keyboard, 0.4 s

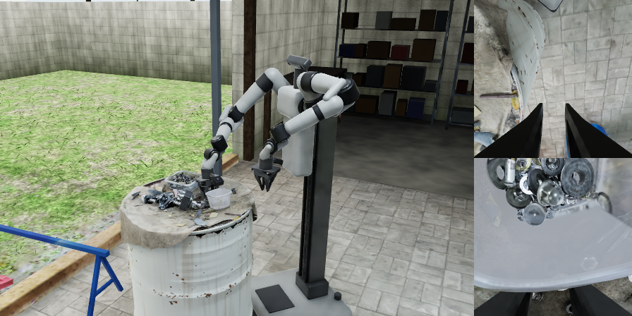R -120 803 1695, 9 99 -14, -85 0 -53, 33. L 115 692 1542, 0 100 -1, 83 -1 -56, 21. Camera 823, 0 34 94, 100 0 0

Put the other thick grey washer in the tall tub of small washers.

R> d1 f6 s2 L> x1
